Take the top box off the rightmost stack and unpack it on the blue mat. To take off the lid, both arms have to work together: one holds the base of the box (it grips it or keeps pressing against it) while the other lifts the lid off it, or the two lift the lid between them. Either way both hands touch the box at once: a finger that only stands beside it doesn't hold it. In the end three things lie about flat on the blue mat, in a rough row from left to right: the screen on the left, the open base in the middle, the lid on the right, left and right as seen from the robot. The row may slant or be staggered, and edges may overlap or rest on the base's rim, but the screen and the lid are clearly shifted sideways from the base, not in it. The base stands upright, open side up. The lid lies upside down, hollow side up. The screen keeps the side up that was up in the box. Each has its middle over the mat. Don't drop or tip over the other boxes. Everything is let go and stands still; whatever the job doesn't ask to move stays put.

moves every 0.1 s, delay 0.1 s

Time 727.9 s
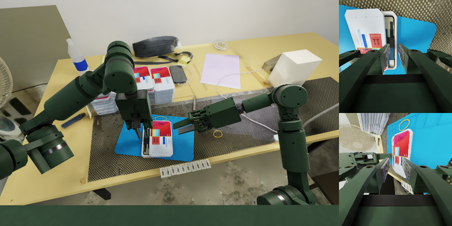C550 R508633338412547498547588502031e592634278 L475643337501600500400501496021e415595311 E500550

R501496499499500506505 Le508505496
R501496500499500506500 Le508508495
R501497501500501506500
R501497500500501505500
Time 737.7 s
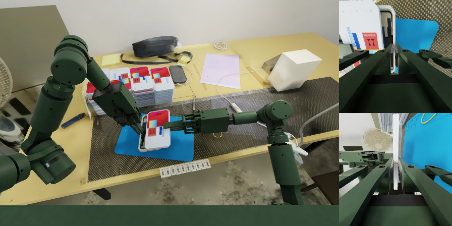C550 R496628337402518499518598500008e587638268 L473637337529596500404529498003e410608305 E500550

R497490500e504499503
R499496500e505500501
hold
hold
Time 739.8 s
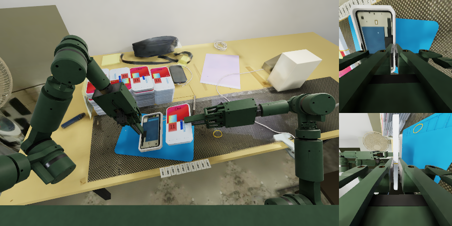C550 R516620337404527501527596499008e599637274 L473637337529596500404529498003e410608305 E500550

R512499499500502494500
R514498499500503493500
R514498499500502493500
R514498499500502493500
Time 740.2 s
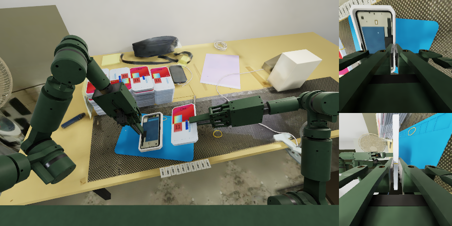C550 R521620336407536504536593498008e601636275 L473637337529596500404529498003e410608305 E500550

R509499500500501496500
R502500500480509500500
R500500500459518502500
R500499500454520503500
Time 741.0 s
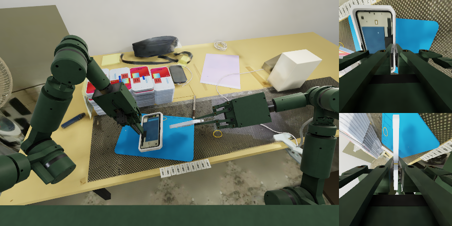C550 R523620336408540505512539409007e597635278 L473637337529596500404529498003e410608305 E500550

R500499500454519503500
R500499501454519503500
R499499500454520502500
R499499500454520502500
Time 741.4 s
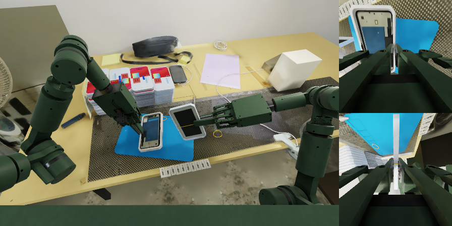C550 R524620336408540504485477404008e593634278 L473637337529596500404529498003e410608305 E500550

R500499500455519503500
R500499500454519503500
R499499500454520502500
R499499500455520502500
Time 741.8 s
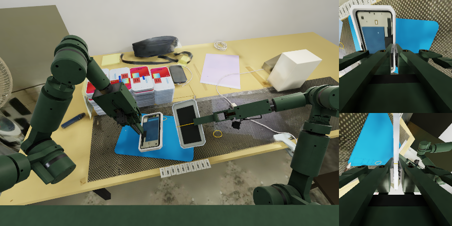C550 R524620336408540504462416460008e587633278 L473637337529596500404529498003e410608305 E500550

R499499500454519503500
R498505500474511502500
R497510500496502500500
R498513500
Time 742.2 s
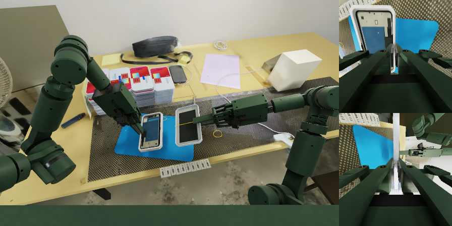C550 R523622336408539504461408502008e583633277 L473637337529596500404529498003e410608305 E500550

R498514500
R497514500
R497514500
R497514499
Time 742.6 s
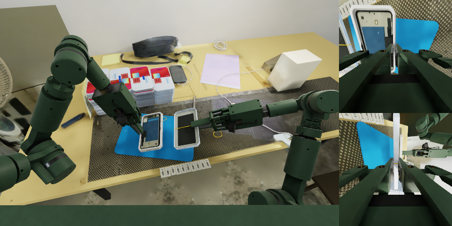C550 R522628337408539504461408502008e583635274 L473637337529596500404529498003e410608305 E500550

R497514499
R497513500
R497513500
R497514500
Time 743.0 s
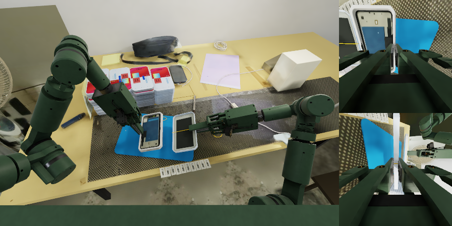C550 R521634337408539504461408502008e583636271 L473637337529596500404529498003e410608305 E500550

R498514500
R498513499
R498508499
R498508500
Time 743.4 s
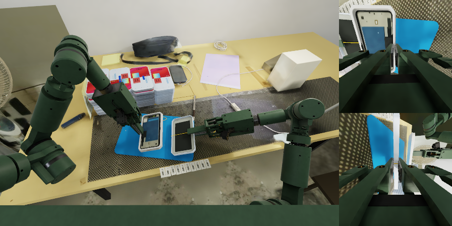C550 R520639336408539504461408502008e583637269 L473637337529596500404529498003e410608305 E500550

R497511500
R498509500
R499506500
R498501500499500498514
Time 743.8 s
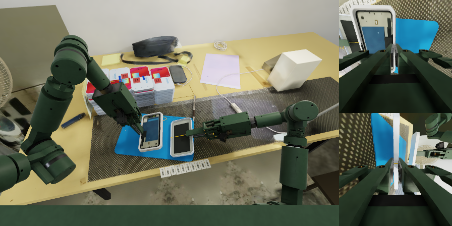C550 R519642337408539504461408502008e582638268 L473637337529596500404529498003e410608305 E500550

R496496500499500496512
R496498500500500491518
R496503500500500486510
R499506500500500484507
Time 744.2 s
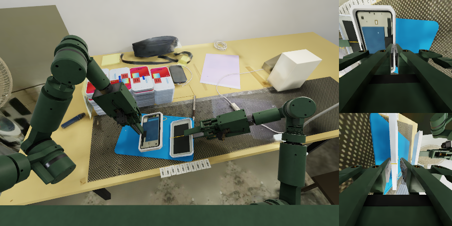C550 R517643337414552504449414503025e581636270 L473637337529596500404529498003e410608305 E500550

R503509500500500484500
R507507500500500489500
R509503500500500494500
R511501500
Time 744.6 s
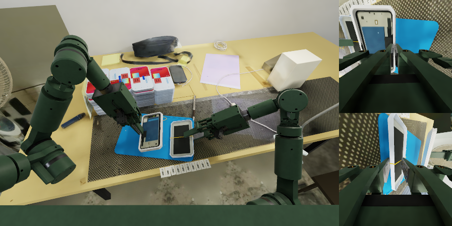C550 R520646336424565503435424503026e581634274 L473637337529596500404529498003e410608305 E500550

R511500500
R507494499
R504488499
R502486499
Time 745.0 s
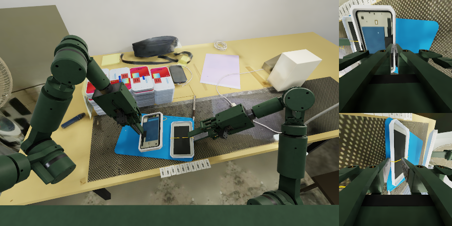C550 R523643336425566503434425504026e582633276 L473637337529596500404529498003e410608305 E500550

R502486499
R496490497500499503505
R490494494500499505500
R489495492500499506500
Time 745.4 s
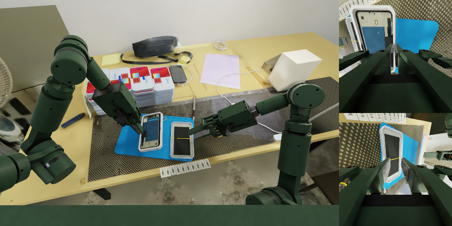C550 R522639335422563503437422503029e580632276 L473637337529596500404529498003e410608305 E500550

R489495492500499506500
R489496493500499505500
R488495493500499506500
R491496494500499505500e502504492
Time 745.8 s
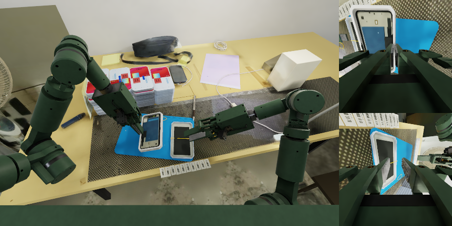C550 R517637331417556502444417502029e578634273 L473637337529596500404529498003e410608305 E500550

R491497493500499504500e503505492
R490497493500500504500
R489497492500499505500
R488497492500499505500
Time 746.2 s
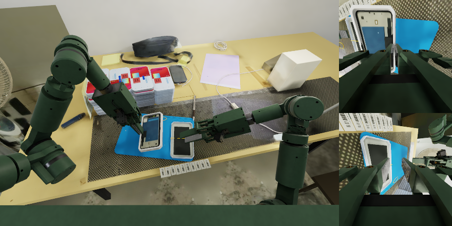C550 R513636329413550501450413501029e578635269 L473637337529596500404529498003e410608305 E500550

R488496493500499505500
R489496493500499505500
R490497493500499505500e504505490
R492498494500499504500e507505493
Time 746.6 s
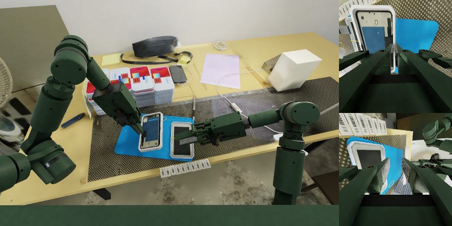C550 R507634326410543500457410500029e576637265 L473637337529596500404529498003e410608305 E500550

R494499495499500503507
R493498495500500503507
R493498495500499503505
R493498496500499503500
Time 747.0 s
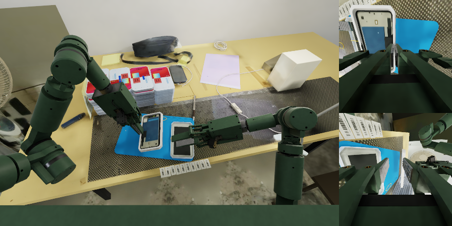C550 R505633324408539499461408500034e577638262 L473637337529596500404529498003e410608305 E500550

R494498496e505503495
R495498496500500502500e507504495
R496499497500500502500
R496499497500500502500
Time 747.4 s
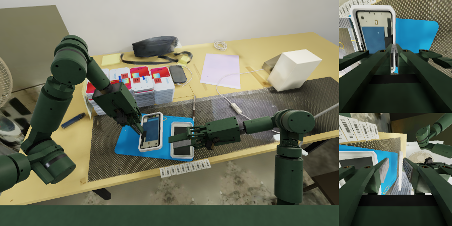C550 R502633322407536499464407500034e577639260 L473637337529596500404529498003e410608305 E500550

R496499497500499502500
R496499498
R497499498500500501500e506502498
R497499498e508503497
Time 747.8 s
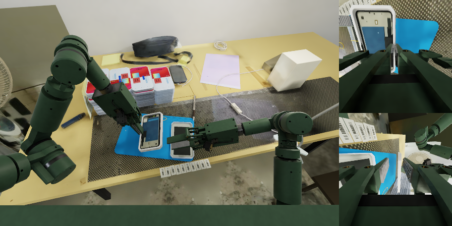C550 R501632321406534498466406500034e577639259 L473637337529596500404529498003e410608305 E500550

R498500498500500501500
R498499498
R498499499500500501500
R498499499
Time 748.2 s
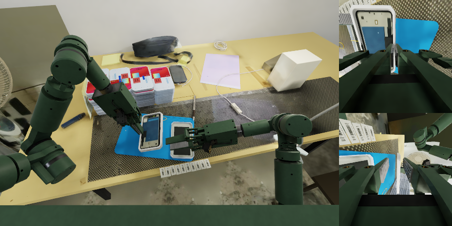C550 R500632321405532498468405500034e579640257 L473637337529596500404529498003e410608305 E500550

R498499498500499501500
R498499498
R498499499500500501500e506502498
R498499499e506502498
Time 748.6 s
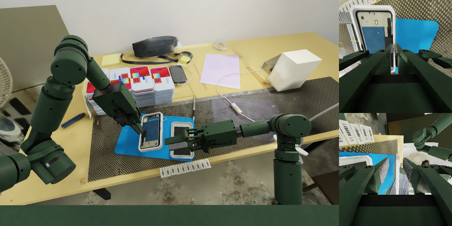C550 R499631320405531498469405499034e578640257 L473637337529596500404529498003e410608305 E500550

R499501499500500501500
R498499499
R498499498
R498499499499500501500
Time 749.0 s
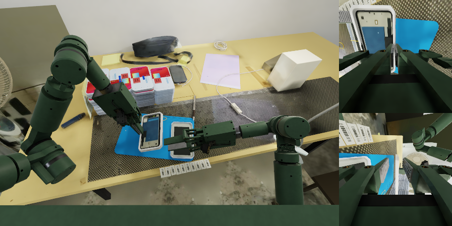C550 R498631320405530498470405499034e580641256 L473637337529596500404529498003e410608305 E500550

hold
hold
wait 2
R494501499
R489502498
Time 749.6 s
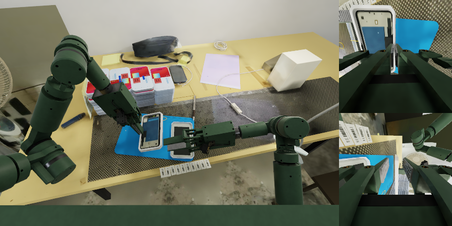C550 R497631319404529498471404500034e579640256 L473637337529596500404529498003e410608305 E500550

R487503498
R486503499
R486502498
R488502498501500500495e503501497
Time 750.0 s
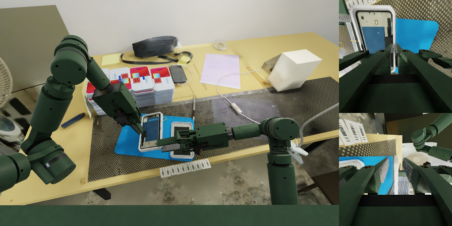C550 R491632319404529498471404500034e577640254 L473637337529596500404529498003e410608305 E500550

R489503499501500500495e505502498
R494503500500500499495
R499501500499500500489
R500500500500500500495
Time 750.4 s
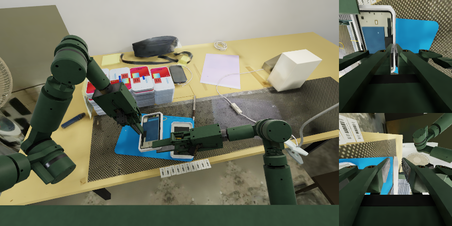C550 R488633319404529498471404500026e577640254 L473637337529596500404529498003e410608305 E500550

R500500500500500500491
hold
hold
hold
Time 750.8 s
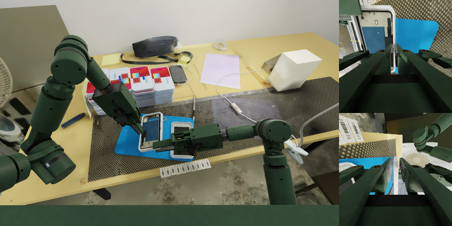C550 R488633319404529498471404500016e577640254 L473637337529596500404529498003e410608305 E500550

hold
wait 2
R500499500500500500495
R500499500500500500495
R500500500500500500494
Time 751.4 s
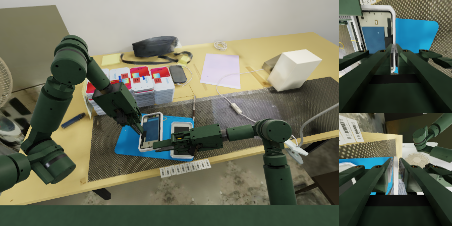C550 R488633319404529498471404500011e577640254 L473637337529596500404529498003e410608305 E500550

hold
hold
hold
R500499500500500500495
R500500500500500500495
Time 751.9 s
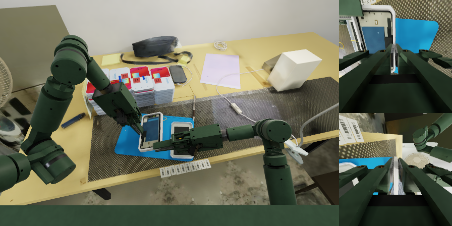C550 R488633319404529498471404500009e577640254 L473637337529596500404529498003e410608305 E500550

R500500500500500500495
R500499500500500500505
hold
L500500500500500500514
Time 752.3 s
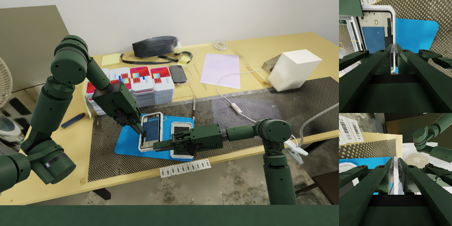C550 R488633319404529498471404500009e577640254 L473637337529596500404529498003e410608305 E500550

L500500500500500500514
L500500500500500500512
hold
L500499500
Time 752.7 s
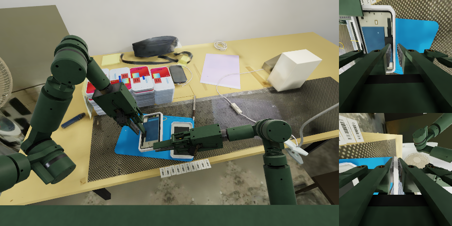C550 R488633319404529498471404500009e577640254 L473637337529596500404529498015e410608306 E500550

L500499500
L500500501
L498494501
L496488500
L495486500
L496488500
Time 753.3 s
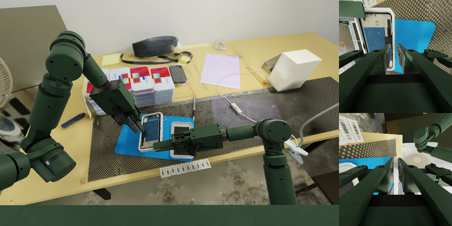C550 R488633319404529498471404500009e578640254 L472633337529596500404529498015e410607306 E500550

Re507502501 L493492500498499498500
Re508502501 L489494500495498495500
L487495500494497494500
L487496500494498494500
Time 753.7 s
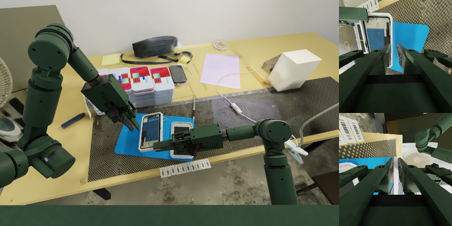C550 R488633319404529498471404500009e579641254 L467630337535594495406535494015e408606307 E500550

L491497500496499496500
R500499501504500500500 L491496499495498496500
R501499502508500500500 L489494498494497494500
R502499502509499501500 L487493499494497493500
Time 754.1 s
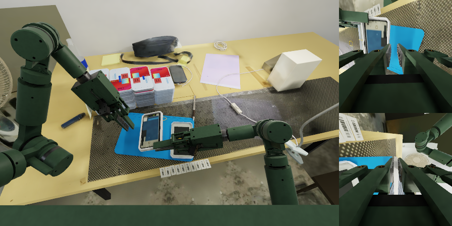C550 R489633319404529500471405494009e580641253 L463628337542590489410541488015e404608306 E500550

R502499502509499501500 L488494499493498494500
R503498503513499501500 L491492497491497492500
R503498504517498501500 L494489495489496488500
R503498504517498501500 L498489494487496488505
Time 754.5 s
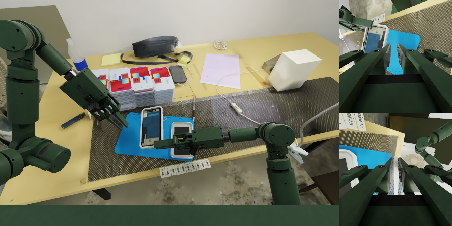C550 R490632321404527503473407474009e581642251 L459625335555581480417551478015e401609305 E500550

R504497504517499501500 L502490494487496489505
R504497504517499501500 L505489493488495488507
R503498504516498500500 L506489492489495489505
R502499502510499500500 L504493495493498493500
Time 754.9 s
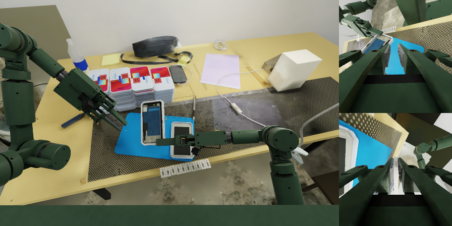C550 R491631323404525508474417451009e584643249 L461620332569566470428559463020e401611303 E500550

R502499502510499501500 L505493496493498493505
R502498503514499501500 L507490494490496491505
R502499503510499500500 L506493495493497493500
R502499502511499501500 L506493495493498493505
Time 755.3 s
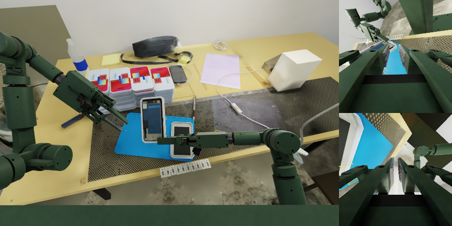C550 R492631324403523510476425438009e586644248 L463617330577555467436561454024e402614301 E500550

R503497503515499501500 L507490493490497490500
R502499502510499500500 L505493495492497493500
R502499502510499501500 L505493495492497493505
R503498503514499501500 L507490493491497490505
